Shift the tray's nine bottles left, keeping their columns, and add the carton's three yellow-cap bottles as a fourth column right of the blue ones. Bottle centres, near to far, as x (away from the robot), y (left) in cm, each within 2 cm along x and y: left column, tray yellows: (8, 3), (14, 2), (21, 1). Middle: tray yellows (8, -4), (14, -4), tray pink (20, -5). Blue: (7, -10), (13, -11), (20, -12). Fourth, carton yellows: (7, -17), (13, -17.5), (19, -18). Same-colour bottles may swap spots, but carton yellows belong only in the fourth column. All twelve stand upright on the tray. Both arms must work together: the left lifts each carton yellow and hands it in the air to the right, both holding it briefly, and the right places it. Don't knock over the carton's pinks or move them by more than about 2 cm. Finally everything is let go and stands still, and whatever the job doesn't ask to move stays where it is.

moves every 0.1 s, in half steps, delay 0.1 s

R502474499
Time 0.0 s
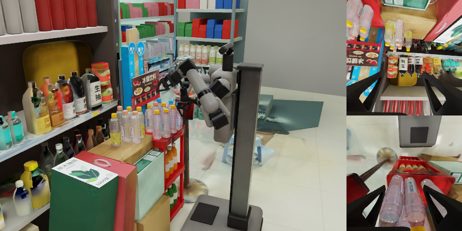C520 R521680746501600499462500407089e598618780 L484607643428563529464502407089e553624575

R504446500 L499498496
R503408503503500501463e498382518 L499498496
R504386505503500501463e500354511 L499498496
R491388499506502504477 L499498496
R474404493507504506500 L499498496
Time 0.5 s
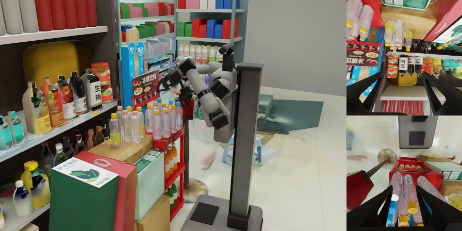C520 R521660745500600500462500407049e595605782 L484607643428563529464502407089e553624575

R444444473506504509500
R416476456504504511500e426568497
R393494445505504517500e407552487
R385492448510504520500
R379488449511506523500
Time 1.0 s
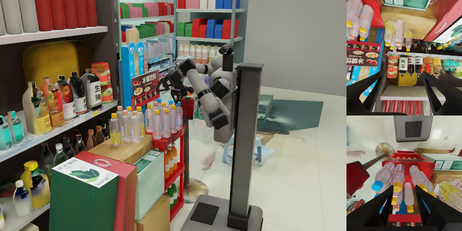C520 R503654734491599504459500409051e581610779 L484607643428563529464502407089e553624575

R386498444508506520500
R392506444507506517500e406518462
R393510445508506514500e408510457
R413508453504502511500
R433504460501500508500
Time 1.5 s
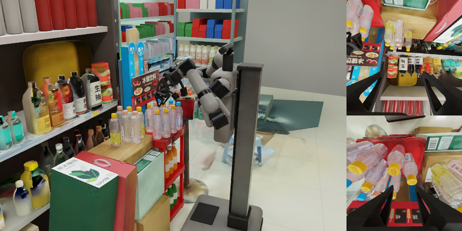C520 R477657721479597511455500411051e561615771 L484607643428563529464502407089e553624575

R465504482e473484485
R490504495e490478497
R497496508
R494498513
R497500508
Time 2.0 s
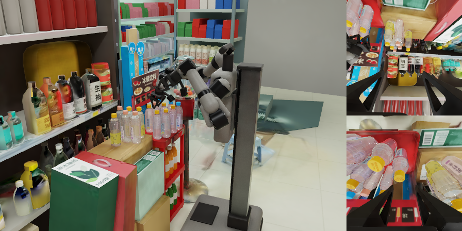C520 R473658717477597511456500410051e555615768 L484607643428563529464502407089e553624575

R497500508
R498500505
R498498505
hold
hold
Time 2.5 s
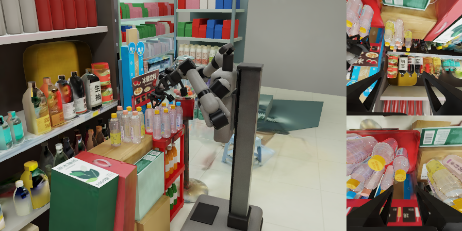C520 R473658718477597512455500411051e555614768 L484607643428563529464502407089e553624575

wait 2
R505514507
R510530513
R511546513e514486509
R512558504e510482505
R510548503502500499490
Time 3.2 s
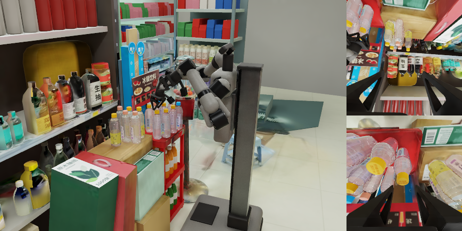C520 R475666719478597510456499410051e557614769 L484607643428563529464502407089e553624575

R496524506503502501490
R500514500500500500471
R503510497500500500478e497488499
R504506494500498500489e498486501
R507510495501498497489
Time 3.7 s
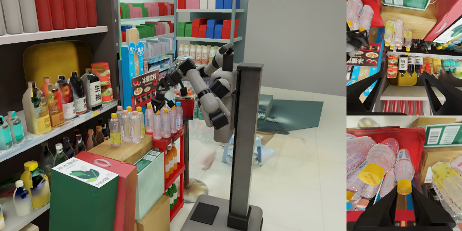C520 R474667721476596512454500411030e557612769 L484607643428563529464502407089e553624575

R503504497499498498489
R500490494
R494472491
R496478491
R495482493e493478498
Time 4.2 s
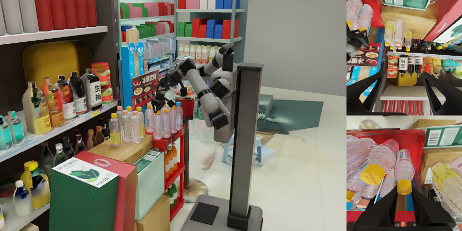C520 R474667720478597511454500411030e557610769 L484607643428563529464502407089e553624575

R495484498e496480500
R495486498
R495490498
R497490497
R495490498
R497492497
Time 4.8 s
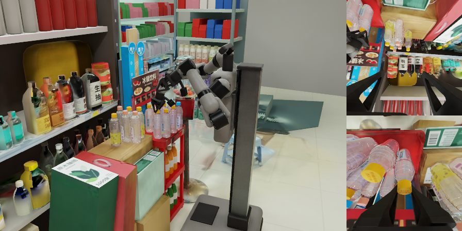C520 R474666720478597512455501411030e556609769 L484607643428563529464502407089e553624575

R497494499
hold
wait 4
R482500486
R466498473
R459502467
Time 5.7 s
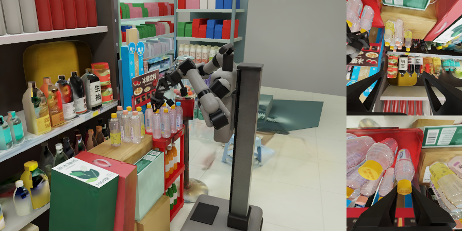C520 R470665717477597510455499411030e554608768 L484607643428563529464502407089e553624575

R468508472e463484472
R482518488e477478481
R494520500
R499516503502502499523
R501512504502502499523
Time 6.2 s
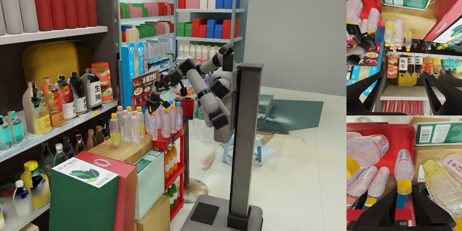C520 R466667713477597510455499411034e548607764 L484607643428563529464502407089e553624575

R503512503502500499518
R504512505
R504514505
R506514504
R505510502
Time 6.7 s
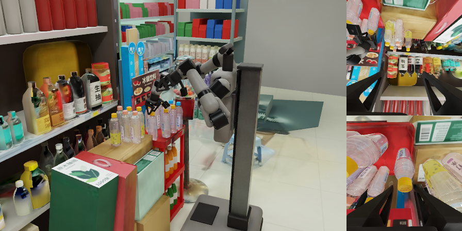C520 R466667713476596511455499411051e548607763 L484607643428563529464502407089e553624575

R505510502
R503508501
R503504501
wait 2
R501474502
R500446500
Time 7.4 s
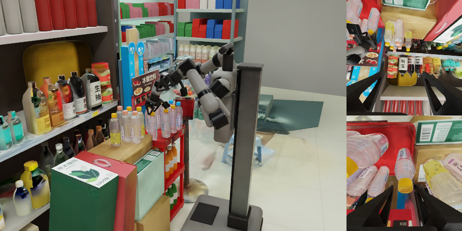C520 R466667714477597511455499411051e550605764 L484607643428563529464502407089e553624575

R520436512
R534434521e535434523
R575472548e573434542
R599496566
R595506562
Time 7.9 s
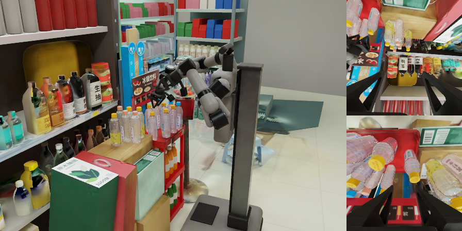C520 R479657721475596512456499410051e558595769 L484607643428563529464502407089e553624575

R579510553
R539500523
R514500508
hold
R499498496
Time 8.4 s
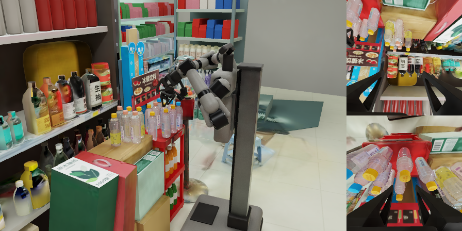C520 R489658727477596512455500411051e571592775 L484607643428563529464502407089e553624575

R499498496
R499498496
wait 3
R501526497
R501552497
R507562495500500496490
R504554499500502496490
R497526503500502500471
R501512502500500500478
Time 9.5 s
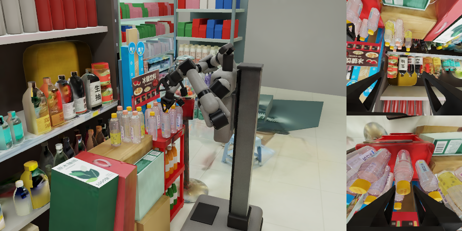C520 R489668727476596512455500411030e569596775 L484607643428563529464502407089e553624575

R501506504499500498489
R503504501499500498490
R501504504499502498490
R501504504499502498490
R497488497
R493472492
R495476493
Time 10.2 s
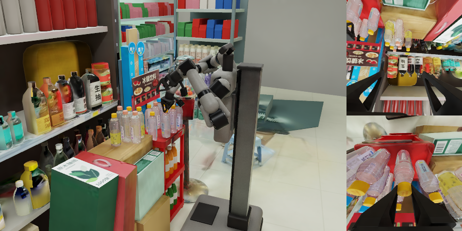C520 R489668726478597511454500411029e569596775 L484607643428563529464502407089e553624575

R492482497
R491484504
R490484502
R491484504
R491484504
R494486500
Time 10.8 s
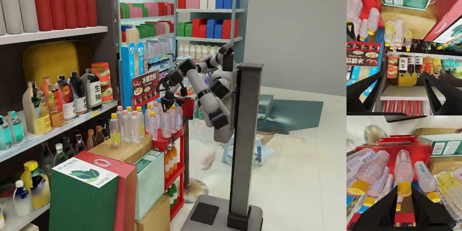C520 R488666726477597511454500411029e568596774 L484607643428563529464502407089e553624575

R498494501
hold
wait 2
R494498474
R487500449
R481500417
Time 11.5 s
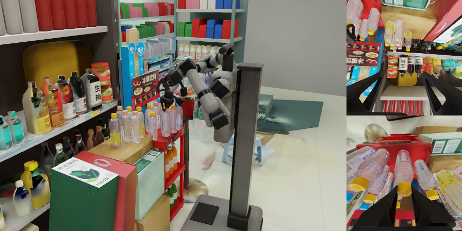C520 R487665722477597512454500411029e565597773 L484607643428563529464502407089e553624575

R482504404
R481510424
R479514446
R488526479
R499534496e490498491
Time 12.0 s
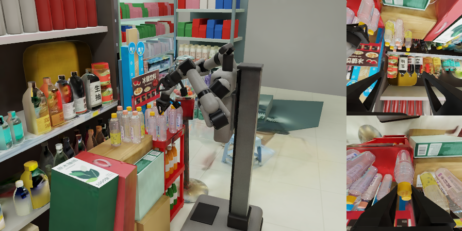C520 R481665706476597511455500411029e555601768 L484607643428563529464502407089e553624575

R504526500502500499524e496490495
R503512501500500500524
R503508501500500500518
R503512503
R503510501
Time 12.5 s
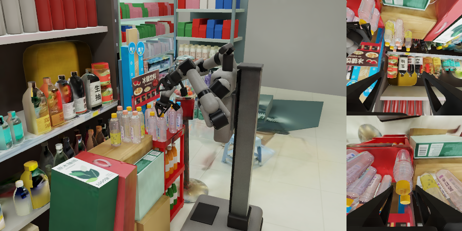C520 R482667706477597512455500411052e553601766 L484607643428563529464502407089e553624575

R503510503
R503508503
R504508500
R503506501
hold
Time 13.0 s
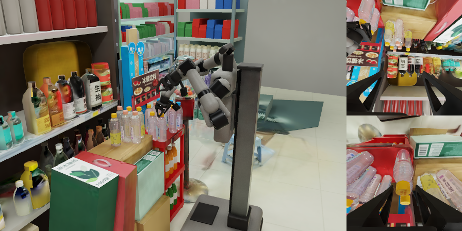C520 R482668706477596512455500411052e554600767 L484607643428563529464502407089e553624575

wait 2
R500472500
R500444500
R491432516
R480434531
R469470570e516464507
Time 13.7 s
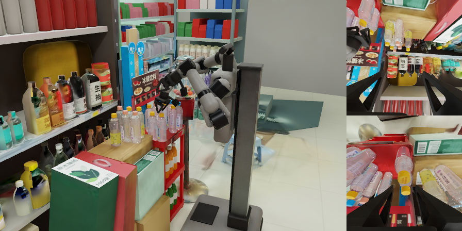C520 R480658708476596511455499411052e555596767 L484607643428563529464502407089e553624575

R456492601e514476508
R445500616
R444498610
R447504605
R450510601
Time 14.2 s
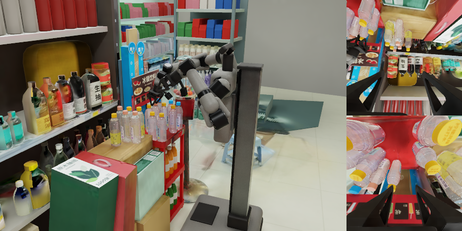C520 R467657737476596513454501411052e556593768 L484607643428563529464502407089e553624575

R459508576
R467504554
R481502518
R491500499
R499500487
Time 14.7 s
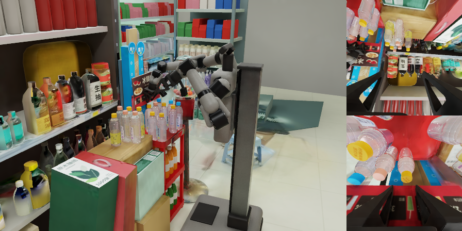C520 R460659750477596513454501411052e553595767 L484607643428563529464502407089e553624575

R500500489
R499500492
R499500492
R500498494
R499498496
hold
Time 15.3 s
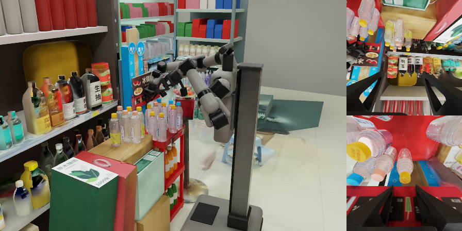C520 R460659750477596513454501411052e552596767 L484607643428563529464502407089e553624575

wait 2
R497524499
R496550500
R498560501499502498490
R501554504499504498490
R500528506500502500471
R502512506500502500477
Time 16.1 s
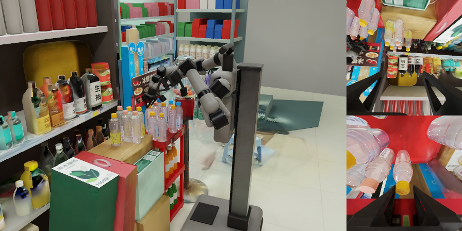C520 R459668749476596511455499411030e551600766 L484607643428563529464502407089e553624575

R500504506501502497488
R502504506501502497490
R500504506502502499490
R502504506502502499490
R499488498
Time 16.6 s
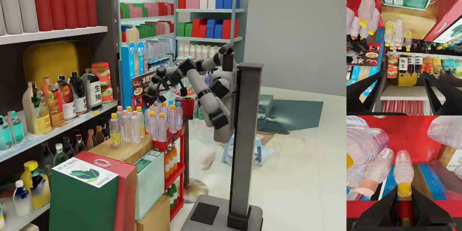C520 R459668749476596511455499411029e551601766 L484607643428563529464502407089e553624575

R497472493
R498478494
R492482497
R491484499
R492484501
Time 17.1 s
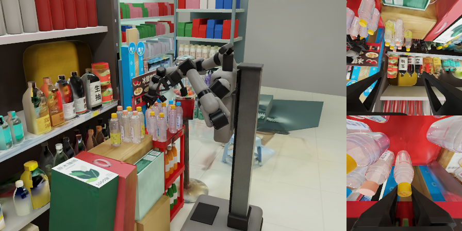C520 R460668748478597511455500411029e551600766 L484607643428563529464502407089e553624575

R492484501
R493484503
R494486502
R494490500
R496494501
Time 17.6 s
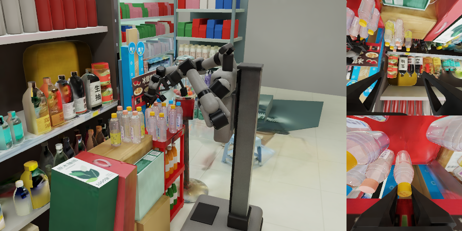C520 R459667748478597512455500411029e551600766 L484607643428563529464502407089e553624575

R498494501
R498496501
hold
hold
hold
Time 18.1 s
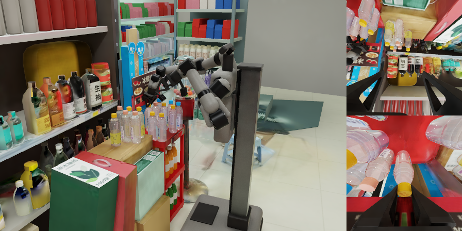C520 R459666748477597512454500411029e550600765 L484607643428563529464502407089e553624575

hold
R496500478
R491500456
R486500422
R481500396498494501490
R480502394498494501490
R479504403
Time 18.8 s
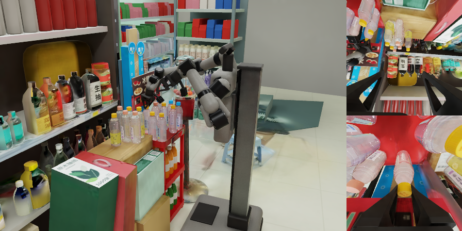C520 R455665733477596512454500411029e546601762 L484607643428563529464502407089e553624575

R486508426
R492512441
R499524475
R504534494
R504530500501500497524
